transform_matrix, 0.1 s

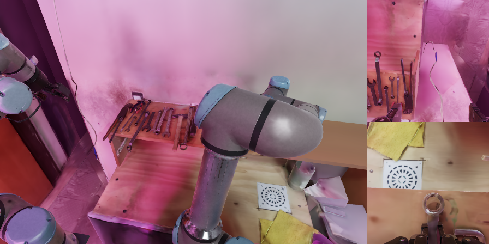R 556 -444 300, -4 0 -100, 1 100 0, 14. L 373 382 576, 48 2 -88, -4 100 1, 88. Camera -237 -186 1029, 76 12 -63, 15 -99 0
right matrix: -0.999 0.012 -0.036 0.556 0.012 1.000 -0.002 -0.444 0.036 -0.002 -0.999 0.300; gripper: 0.014
left matrix: -0.877 -0.037 0.479 0.373 -0.029 0.999 0.023 0.382 -0.480 0.006 -0.877 0.576; gripper: 0.088

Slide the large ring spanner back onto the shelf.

right matrix: -0.999 0.009 -0.037 0.557 0.010 1.000 -0.002 -0.444 0.037 -0.002 -0.999 0.323; gripper: 0.029
